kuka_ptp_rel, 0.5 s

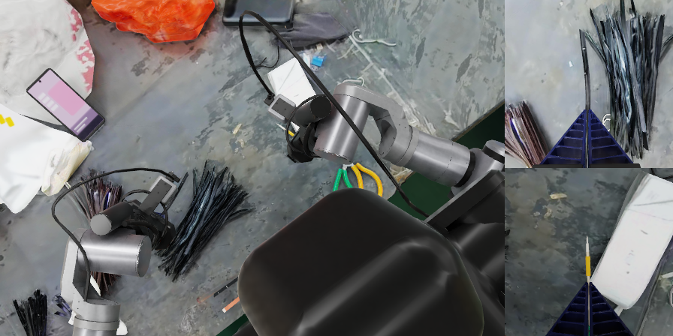R joints -6 -33 21 -120 -25 88 -73, 285 -218 69, 25 8 -96, 29 -96 0, 4. L joints -23 37 -34 -103 43 74 118, 334 119 60, 16 -32 -94, -94 -33 -5, 5. Camera 145 20 1173, 14 -10 -99, -60 -80 0

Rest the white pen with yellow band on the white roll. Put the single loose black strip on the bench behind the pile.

R: PTP_REL {A1 -3.34, A2 2.23, A3 -4.39, A4 4.94, A5 0.80, A6 1.97, A7 5.77}
R: GRIP(0.0)
L: PTP_REL {A1 -13.16, A2 -8.22, A3 -3.67, A4 16.78, A5 3.63, A6 -0.46, A7 11.38}
L: GRIP(0.0)
